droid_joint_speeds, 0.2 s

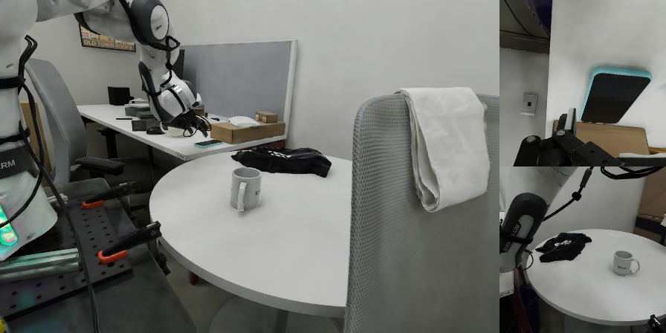R joints 34 69 9 -66 -61 159 69, 654 560 58, 56 20 -81, -34 94 0, 88. Camera 80 -521 342, 60 72 -34, 78 -62 6

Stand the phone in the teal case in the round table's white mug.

[0.00, 0.01, 0.00, 0.02, 0.01, 0.00, -0.01, 0.00]
